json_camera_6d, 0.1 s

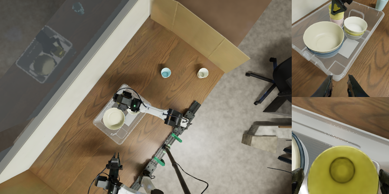R -186 21 1301, -53 -11 84, 31 -95 7, 90. L -194 383 1159, 6 -83 56, 100 7 -2, 20. Camera 1443, 0 -7 -100
{"right": {"position": [-0.186, 0.021, 1.301], "rotation": [-0.788, -0.296, -0.539, 0.306, -0.949, 0.074], "gripper": 0.090}, "left": {"position": [-0.194, 0.383, 1.159], "rotation": [0.024, -0.556, -0.831, 0.998, 0.066, -0.016], "gripper": 0.020}}

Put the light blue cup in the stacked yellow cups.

{"right": {"position": [-0.184, 0.018, 1.305], "rotation": [-0.782, -0.316, -0.537, 0.330, -0.941, 0.073], "gripper": 0.090}, "left": {"position": [-0.194, 0.383, 1.159], "rotation": [0.026, -0.555, -0.831, 0.998, 0.067, -0.014], "gripper": 0.020}}
